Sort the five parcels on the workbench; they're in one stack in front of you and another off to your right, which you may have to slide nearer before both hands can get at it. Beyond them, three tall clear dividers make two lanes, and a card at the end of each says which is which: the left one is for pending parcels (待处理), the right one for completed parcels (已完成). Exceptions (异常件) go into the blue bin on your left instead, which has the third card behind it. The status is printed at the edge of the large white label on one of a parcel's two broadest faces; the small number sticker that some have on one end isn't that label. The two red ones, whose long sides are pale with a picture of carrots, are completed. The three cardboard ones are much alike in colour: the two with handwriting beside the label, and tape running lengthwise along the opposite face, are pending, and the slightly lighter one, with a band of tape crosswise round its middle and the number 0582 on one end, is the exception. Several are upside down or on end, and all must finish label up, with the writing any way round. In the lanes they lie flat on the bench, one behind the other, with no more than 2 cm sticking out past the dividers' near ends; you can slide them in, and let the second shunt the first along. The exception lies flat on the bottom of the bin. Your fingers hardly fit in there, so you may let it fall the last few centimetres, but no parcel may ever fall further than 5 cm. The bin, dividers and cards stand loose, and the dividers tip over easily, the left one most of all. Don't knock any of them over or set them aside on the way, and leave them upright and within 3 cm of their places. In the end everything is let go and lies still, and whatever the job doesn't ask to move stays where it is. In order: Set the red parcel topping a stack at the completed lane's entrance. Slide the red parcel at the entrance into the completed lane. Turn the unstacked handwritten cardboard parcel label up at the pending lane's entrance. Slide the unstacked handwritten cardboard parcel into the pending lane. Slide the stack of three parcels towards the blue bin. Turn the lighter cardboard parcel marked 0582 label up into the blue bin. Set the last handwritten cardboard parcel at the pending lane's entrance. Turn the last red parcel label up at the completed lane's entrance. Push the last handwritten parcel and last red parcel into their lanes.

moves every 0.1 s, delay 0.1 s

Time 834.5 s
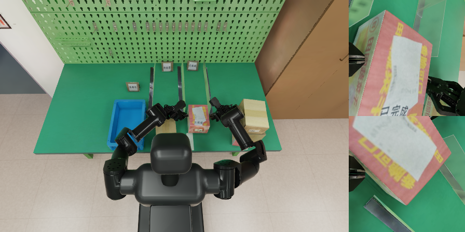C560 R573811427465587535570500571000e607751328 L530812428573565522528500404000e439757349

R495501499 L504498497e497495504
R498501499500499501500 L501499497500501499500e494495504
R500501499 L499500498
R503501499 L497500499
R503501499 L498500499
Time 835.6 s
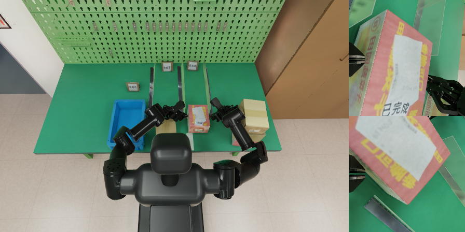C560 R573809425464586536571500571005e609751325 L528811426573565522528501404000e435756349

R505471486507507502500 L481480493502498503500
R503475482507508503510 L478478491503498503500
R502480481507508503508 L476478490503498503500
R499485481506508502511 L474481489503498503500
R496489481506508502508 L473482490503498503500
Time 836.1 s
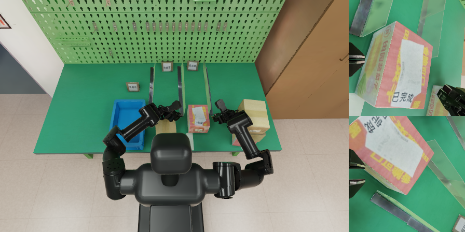C560 R575796417467579552581495559018e612755312 L516801421567568528532507406000e421755346

R494494481506507503511 L472485489502498503500
R494499480506507503507 L471487490502498503500
R494501480505507503510 L469491490502498503500
R492502480505506503507 L469492489502498503500
R493504482505507502510 L468495489502498503500
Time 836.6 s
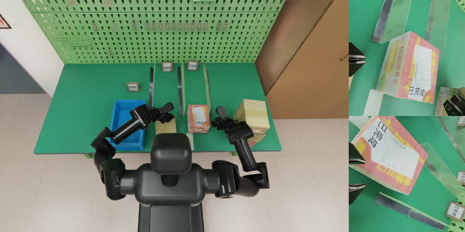C560 R573794409470572562587494549032e608764299 L502795416563571532534511407000e409753342

R492507483506507502507 L468496489503498503500
R490510484506507502510e484512467 L468498489503498503500
R490513483505507502507e484510467 L469499488502498503500
R489514484505506503510 L468501488502498503500
R489515485505507503507 L468503488502498503500
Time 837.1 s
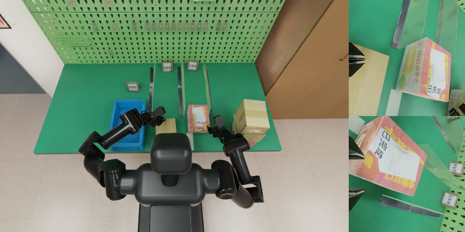C560 R568798402476564573593492537046e600771283 L487794409558573537537517408000e396751333

R488518486505508503511 L469505488502498503500
R486519487505507503508 L469506488502497503500
R484522489505507503513 L470510487502497504500
R484525492506508503509 L472513486503498504500
R481528495506509503513 L477518486503498504500
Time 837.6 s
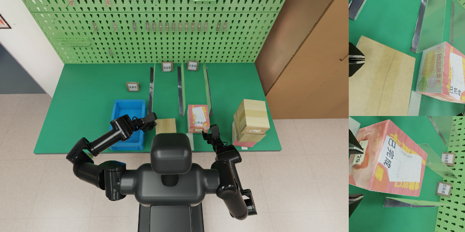C560 R562807397485552584597494521064e587775268 L470798402551575542539524411000e385747322

R480529497506510504509 L480523486502497504500
R480525501506509504506 L489526488502497504500
R484521503505507503500e488505501 L495525490502498504500
R488516505504506502500e497503506 L500521491501499503500
R494509504502503501500 L500512495
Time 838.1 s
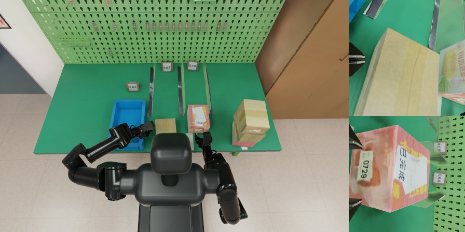C560 R555818397495543590600498507073e577777264 L465808397544576547541530414000e382747315

R494506504502502501500 L501510497
R496504505503502501500 L501510499501499501500
R495505504502502501500e507501508 L502511498
R498504504e511500509 L502509498501499501500
R497503504501501500500 L501508500
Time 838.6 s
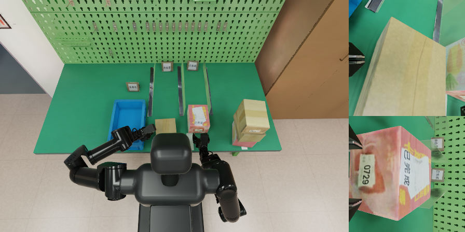C560 R552821399498540592600499503073e577778267 L466813395543576548542531414000e383749315

R497503504502502500500 L502508499500500501500
R497503503502502500500e504501507 L501508499500499502500
R498503503e508500507 L501507500
R499501502 L500504500
L499502501
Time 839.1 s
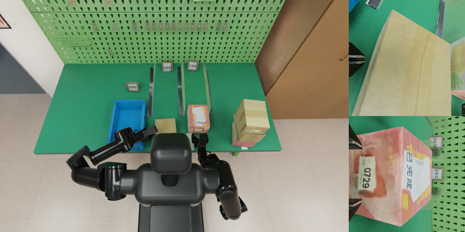C560 R550823400499538592600500501073e578779270 L467817394541577549542532415000e384751315

hold
hold
L498500501
L498500501
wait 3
R501500509500501500500
R501499518
R500499523
R499499524
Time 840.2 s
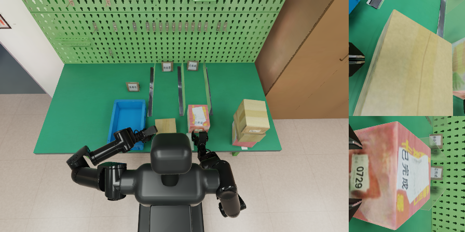C560 R551822405501538593600499500073e578780274 L467817395541577549542532415000e384751315

R499499529e505504529
R499499533e506503533
R501498536
R500498536
R499498535
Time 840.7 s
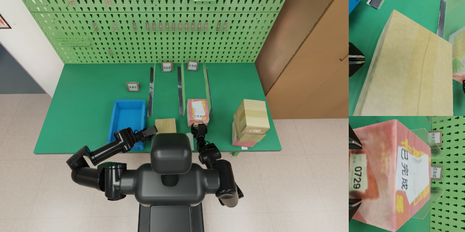C560 R551823422501538592600499499073e578782289 L467817395541577549542532415000e384751315

R498498535
R498498521e504498523
R499498519e506496521
R500500520
R500498522
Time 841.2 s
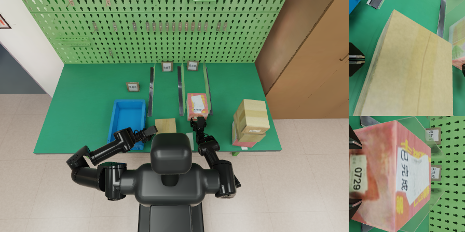C560 R551823434501538592600499499073e577782301 L467817395541577549542532415000e384751315

R498498513
R498499510
R498499510e504496513
R499499511e506495514
R500498510
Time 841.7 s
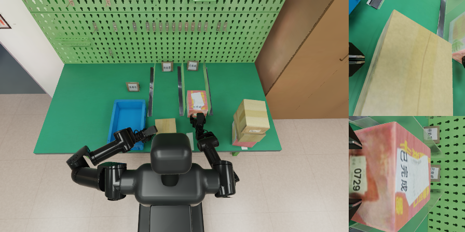C560 R550822439501538592600500499073e576781307 L467817395541577549542532415000e384751315

R500499509
R500499508
R499499508
R498499507
R498500504e504497506
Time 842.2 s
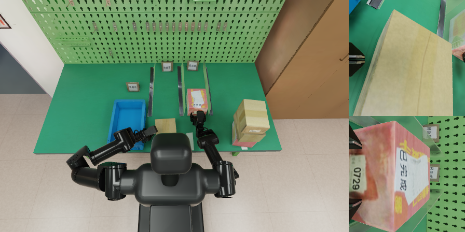C560 R550822443501538592600499499073e576780311 L467817395541577549542532415000e384751315

R498500501e505498504
hold
hold
hold
R498499494501496498495 L505500501
R497499488502492495495 L510500502
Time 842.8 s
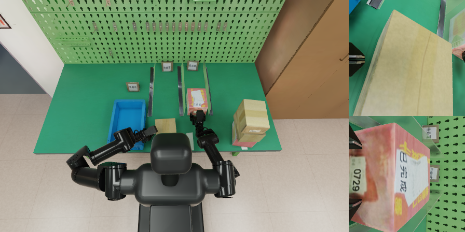C560 R550822443500538593600499501073e578779312 L467817395541577549542532415000e385752315

R496500481502488492487 L518499501
R493501478501485491490 L521500500
R493500475501484490485 L529499499
R493500474502484490490 L534499498
R492501472502484490485 L537499498
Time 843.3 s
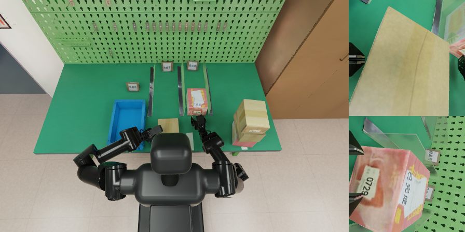C560 R547821433481535592595482526053e590775305 L478817395540577549542532415000e392757319

R491501470502484490489 L536500499
R490501469502484490485 L519505493504501500500
R490502469501484490490 L503511488507501501500
R490502469501483490485 L492521479509501502500
R491501469502483490489 L493523475511502502500
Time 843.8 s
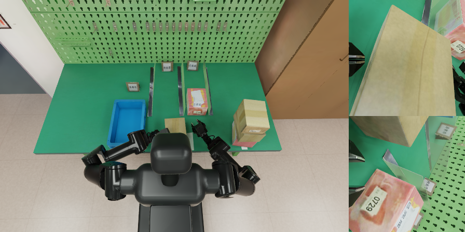C560 R543820418462536585579464551032e603768300 L485820394539571558542543420000e396762319

R491503469502484490485 L492526471510502503500
R490504468501484490490 L493526472510501502500
R490505469501484490486 L497517481505501501500
R491505471502484490490 L499510489
R490508472502484490486
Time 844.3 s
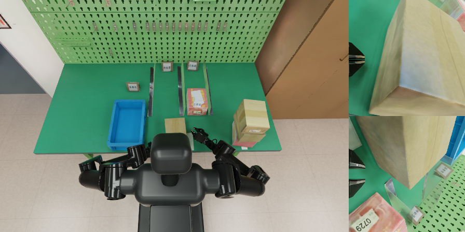C560 R539822403445541573553449568009e612760298 L482829385538564567539555426000e393763310

R491508476501485491491
R494505485501491495500
R496504490501492495500
R495507488501491494500
R497506490501492494500
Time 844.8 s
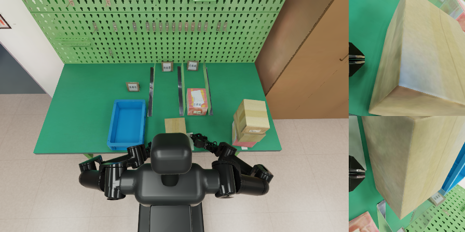C560 R536825395437546563533442575000e615757298 L482828385538564567539555426000e393763310

R497505492501493496500
R498505494501495497500
R498506495500496497500
R497506494500495497500
R497505495501495497500
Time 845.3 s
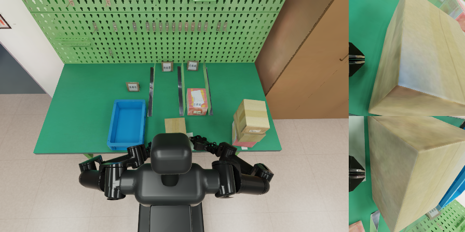C560 R535827391434549557522439576000e615756299 L482828384538564567539555426000e393763310

R498505496500497498500
R499503497
hold
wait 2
R490501501 L511500503
R481501502 L521501506
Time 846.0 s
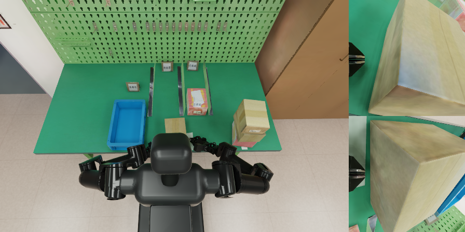C560 R534829390434550556518439577000e615757300 L483829385538564567539555426000e394764311

R477497500 L522498504500500499500
R481496498500498501500 L516497500500501498500
R487492497 L510493499
R488488497500498503500 L509489498
R489470496501498504500 L510470498501502497500
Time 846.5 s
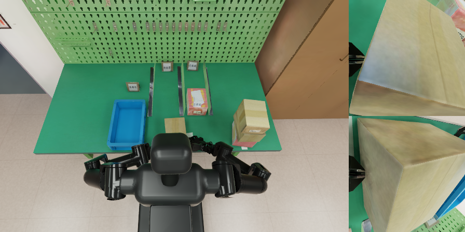C560 R530829391435551556518439577000e614758300 L488828386537564567539555426000e397766313

R489454496502498505500 L510455498503503496500
R490443497503499505500 L509442500504503494500
R490439495502498506500 L509438498504503494500
R490446495502498506500 L508444500505504495500
R491457495502498505500 L509455499504504495500
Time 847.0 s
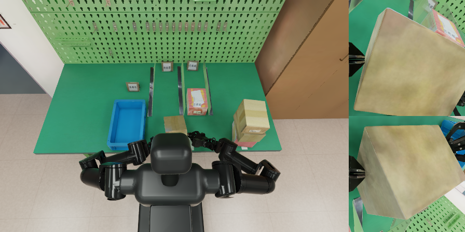C560 R530805392432546558522438575000e621748299 L488804386541559569538558428000e393762315

R490468494502498505500 L508467498503503495500
R491472495503498505500 L508472497504504495500
R491473494502498505500 L508473497504504496500
R491472495502498505500 L508471498504504496500
R491471495502498505500 L507470498503504495500
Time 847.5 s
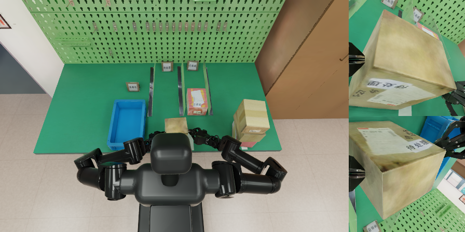C560 R530793391430541559525437573000e624741299 L488792387546554571538561430000e390758315

R491470495502498506500 L507471497503504495500e495496497
R491479495502498504500 L507479498503503496500e499500498
R491490495501498502500 L507490496501502497500
R491495494 L507496496
R492494495500498502500 L507495496
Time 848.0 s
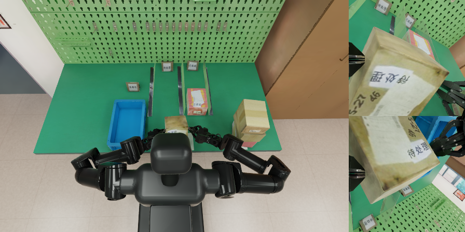C560 R530786391429538560527437572000e626737299 L488786387548551571538562431000e388756314

R492494495501498502500 L507495496
R492494495501498502500 L507496496
R491495495500498502500 L507496496
R491495495500498502500 L507496496
R492494495500498502500 L507496496
R492494495500498503500 L507496496
R491494495500498502500 L507496496
R491494495501498502500 L507496496
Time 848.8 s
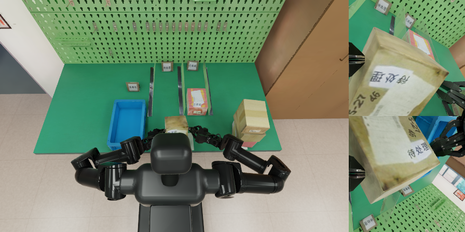C560 R530786391429538560528437572000e626737299 L488786387548550571538562431000e388756314

R491494495501498502500 L507496496
R487490490496498504500 L502492492495502498500
R483487485492498505500 L498488488490503498500
R477487481489498505500 L492486488487503497500
R473489479486499506500 L487489487484503497500
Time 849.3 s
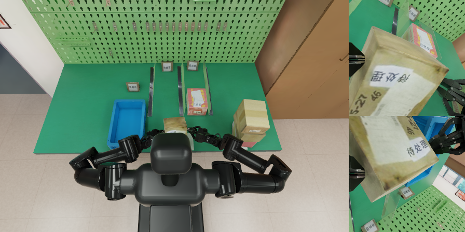C560 R528785389429541557529444577000e626737299 L486785384550558564537553423000e387755314

R469491481485499508500 L484492491483503497500
R468493484485499508500 L483494496483503498500
R469497492485499508500 L483501503483503498500
R469500499486498508500 L485505510483503498500
R474504512492498507500 L490508520489502498500
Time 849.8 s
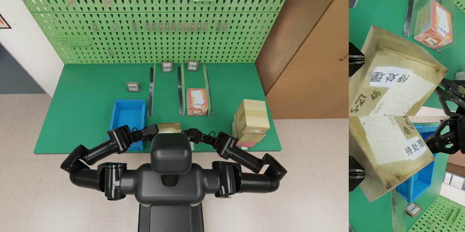C560 R516788383426551544535474590000e622745303 L475787381554576536533520408000e382748315

R479506521497499505500 L495508527497501498500
R485506526499499503500 L502508528
R488504529500498502500 L506507528
R491501531 L509505530500502498500
R491500531500498502500 L510504530499502498500
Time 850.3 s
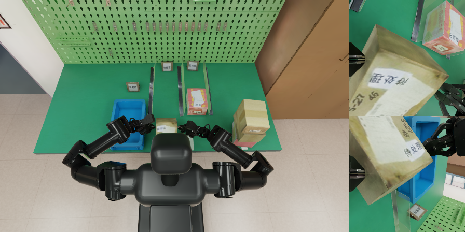C560 R513793398425552542536477591000e612755311 L471792397554577534534518408000e385747321

R492501531501498503500 L510505531500502498500
R492502531501499503500 L509506531500502498500
R492507529 L509509528
R492508529 L508511529
R491511528 L508514527
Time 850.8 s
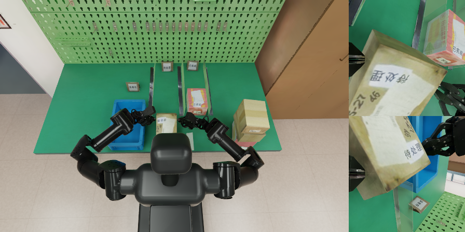C560 R512798415425551542536478591000e604760320 L471797414554577534533517407000e391749329

R491513527 L508516526
R491516524 L509519524
R491517522 L509520522
R490510512 L509512512
R490508509 L509511508
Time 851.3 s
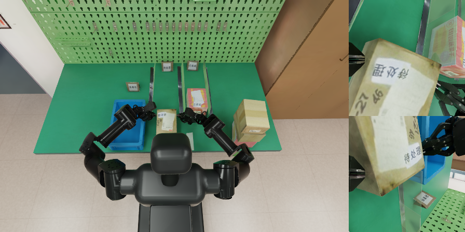C560 R512807427425551543536478590000e595763328 L470806426554577534534517407000e398751335

R490510509 L509512508
R490511508 L509513507
R490507505 L510510505
R492504504 L509507504
R493502503 L507504503
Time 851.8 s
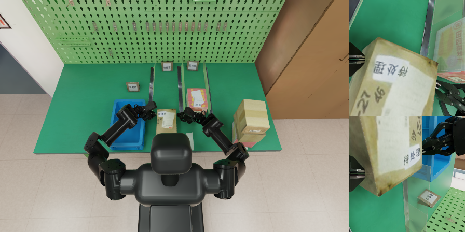C560 R512813431425551543536478590000e590764331 L470812430554577534534517407000e402753337

R493500502 L506502502
R495498501501499500500 L504500500
R498498499 L501500499500500499500
R501499499 L498500499
R503499499 L496500499
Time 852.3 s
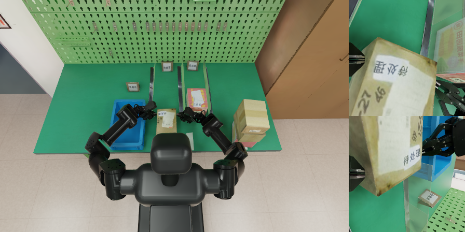C560 R512814432425550542536477591000e589764332 L470813431555577533533517407000e403753338

R502500500 L496501500
L498501500
hold
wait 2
R508500493499502500514 L494495492501496499514
R515501486499504501507 L490490485502493498507
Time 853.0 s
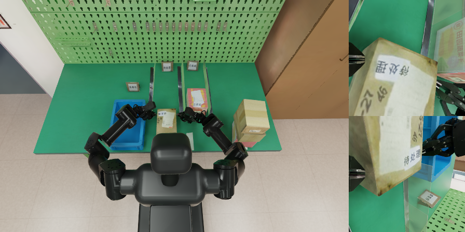C560 R513814432424550542536477591001e590764331 L469813431555576534534517408001e401753336

R523504480499506501507 L489487476503490496509
R526506475499507501500 L490485471503488495500
R528505474499507501506 L490486467503489495511
R527506473499507501505 L491486467504489495508
R527505474499506501507 L493488466503489495512
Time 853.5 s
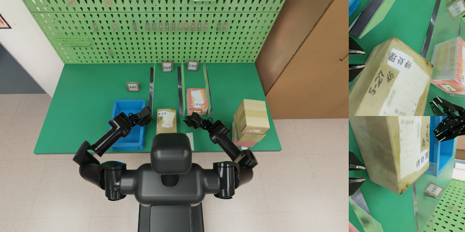C560 R525815422429549550546479586011e601763319 L464805418552570550553519418015e390754322

R526506473499506500505 L494490465503489495508
R527504475499506500508 L496492464503488495512
R526505473499505501506 L498494463503488495508
R527505474499506501508 L501497463503488495513
R527506474499506501505 L502500462503488495509e500510459
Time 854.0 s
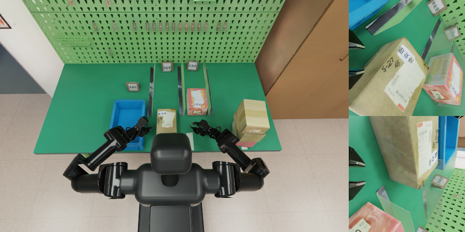C560 R539816411434548557556481581021e612758306 L462800402544561566572519433031e384756303

R527505474499506501507 L508506463502487494514e508516458
R527505474499506500505 L513509465503485493510
R527505473499505500508 L519515470503486493515
R527505473499505501506 L524522473502487493510
R527506474499506501508 L525526480502486494514
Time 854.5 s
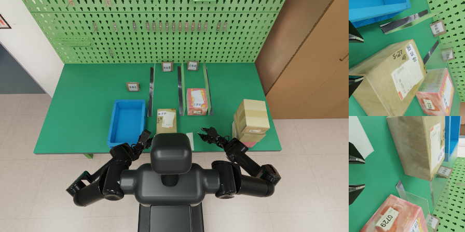C560 R554817399439547564564482574032e620750295 L468803387531551580588516456051e391764285

R527506474498506500505 L526528483502487494509
R527505474498506500507 L527528488502487494515
R527504475499506501505e509481486 L527529491502486494511
R515505483499503501500e504491490 L517518494501492496507
R515506485498503500506 L517515498500494497500
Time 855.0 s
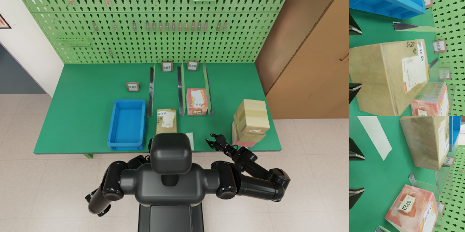C560 R567819388446547569572485567042e625739288 L481816382515544589598508480072e411777275

R518502486499504500505 L516511504503491496500
R519503485499503500500 L521512502502491495500
R511504490 L511509500501495498500
R510503492499502499505 L509505503501496499500
R510501493500503500505 L508504505501495499500
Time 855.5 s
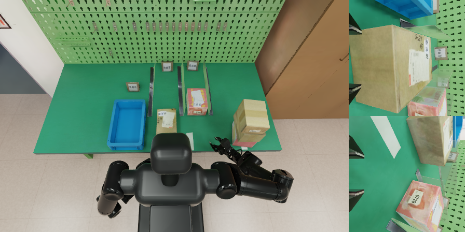C560 R575820383449547572576485564048e627735287 L486820383505540592600504493072e423781274

R508502492 L511503505501496498500
R507503493 L508503504501497499500
R508502495499502500500 L507502503501497499500
R508501495 L506502503501497499500e505503509
R506501495 L506502503501497499500e503503512
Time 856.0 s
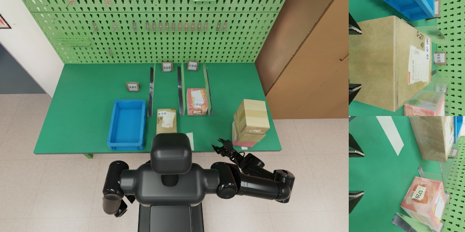C560 R578820380450547573577486562051e628732287 L490822385500539592600501500072e429783276

R507502495500501499500 L507502504501498499500
R505501497 L505501502
R502501498 L502500501
hold
hold
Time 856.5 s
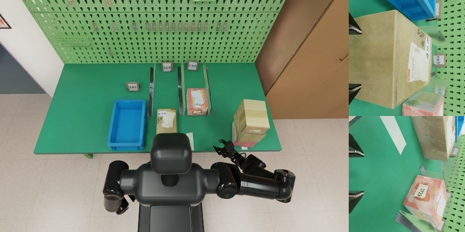C560 R580820379451547573578486561051e629730287 L492822386498538593600500502072e430784279

hold
R508501494500503501500 L500500508
R516501489500505501500 L499500515501501500500
R525504483498506500508 L499499521
R529503481498506501508 L499500523
R531503480498506501509 L500499529e501502528
R532504481498507500506 L499499533e501501533
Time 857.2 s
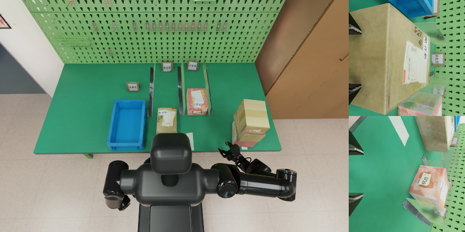C560 R592819373458546578584488552059e630726288 L492823396499538592600499501072e432785286

R532504483498506500507 L499497536
R532504484499505500505 L501498535
R533503486499505500506 L500498536
R534503488498506501500 L499498536e505497532
R534502490498505501506 L498498535e504495534
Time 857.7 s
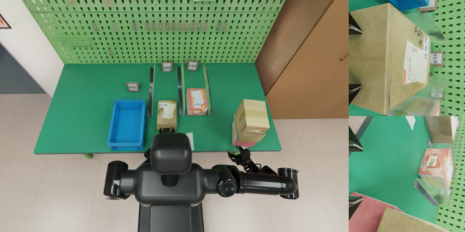C560 R609820368467546582590490542068e630723289 L492823413499538592600499501072e435785299

R534502491499505500505 L499497536
R534501493499505500506 L500498535500499501500
R534501494499506501500 L500498535
R532501496499505501506 L500497533e506491530
R526501497499504500505 L499498528e502490528
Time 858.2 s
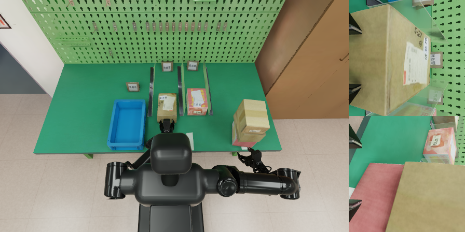C560 R626820365473547584594492534076e630723288 L492823429498538592600500502072e438782313

R522500499500504500500 L499497523
R512500499 L500498512
R510500500 L500499510
R510499501500501500500 L500500511e499493514
R511500501500502500500 L499499511e497492516
